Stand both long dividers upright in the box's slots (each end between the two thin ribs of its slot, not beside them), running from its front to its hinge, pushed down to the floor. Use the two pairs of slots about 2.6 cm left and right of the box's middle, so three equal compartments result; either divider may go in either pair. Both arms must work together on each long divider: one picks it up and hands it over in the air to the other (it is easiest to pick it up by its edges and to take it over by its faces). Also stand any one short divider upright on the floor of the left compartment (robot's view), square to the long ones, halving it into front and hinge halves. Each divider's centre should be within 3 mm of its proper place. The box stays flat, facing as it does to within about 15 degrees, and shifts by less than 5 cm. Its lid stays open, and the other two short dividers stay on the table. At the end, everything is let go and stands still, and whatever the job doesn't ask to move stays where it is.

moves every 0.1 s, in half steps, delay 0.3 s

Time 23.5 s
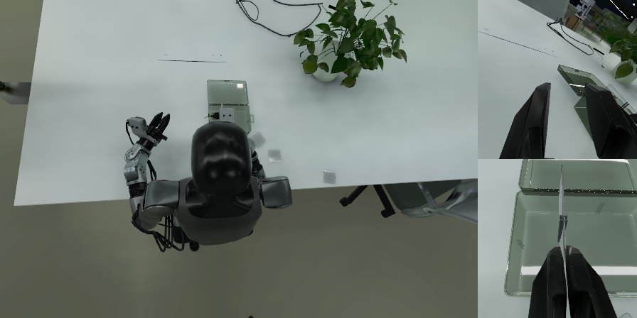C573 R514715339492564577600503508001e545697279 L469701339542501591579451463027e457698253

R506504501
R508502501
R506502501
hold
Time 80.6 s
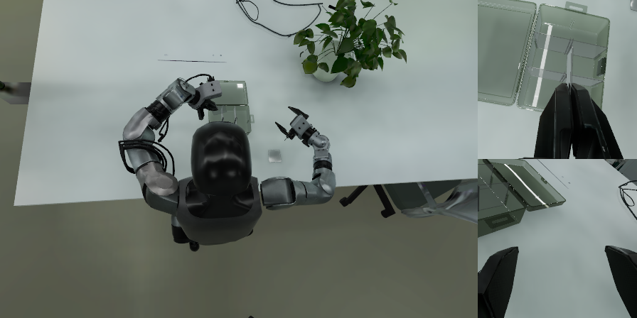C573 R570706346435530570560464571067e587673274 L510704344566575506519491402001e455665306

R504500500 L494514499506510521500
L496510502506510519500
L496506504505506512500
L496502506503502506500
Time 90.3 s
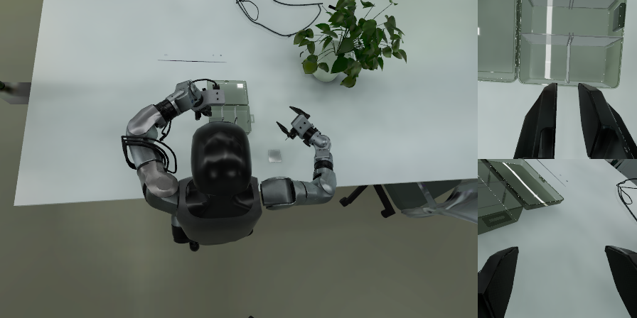C573 R571706346436531570561464571067e587672274 L502711342545589505508501400016e457663308

L504492498
L504492498
L504492500
L502494500
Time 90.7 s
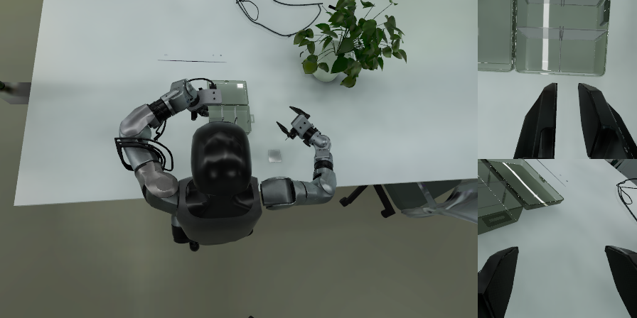C573 R571706346436531570561464571067e587672274 L501708340546589504508500400016e453660306

hold
hold
hold
hold
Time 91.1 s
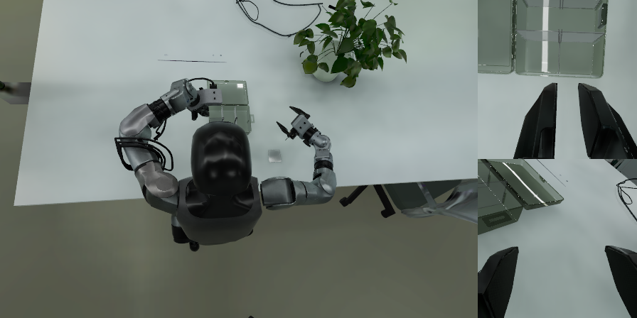C573 R571706346436531570561464571067e587672274 L501707340546588503507500400016e453660307

hold
hold
hold
hold
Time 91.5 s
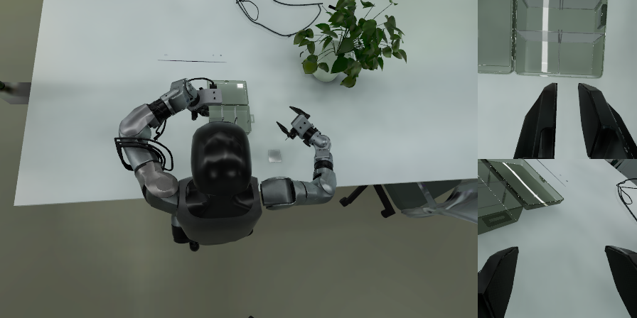C573 R571706346436531570561464571067e587672274 L501707340547588503507500400016e453660306

hold
hold
hold
hold
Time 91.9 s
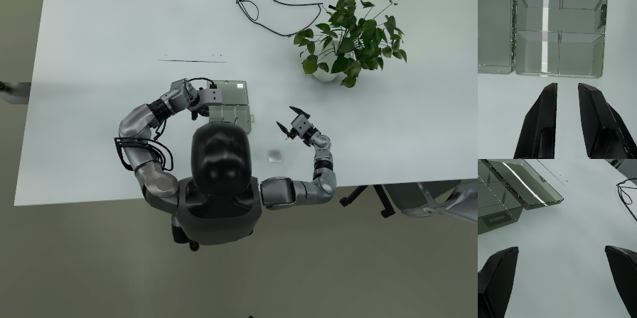C573 R571706346436531570561464571067e587672274 L501707340547588503507500400016e453660306

hold
hold
hold
hold
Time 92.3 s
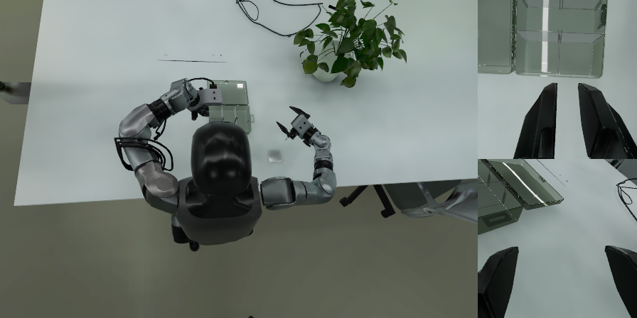C573 R571706346436531570561464571067e587672274 L501707340547588503507500400016e453660306

done
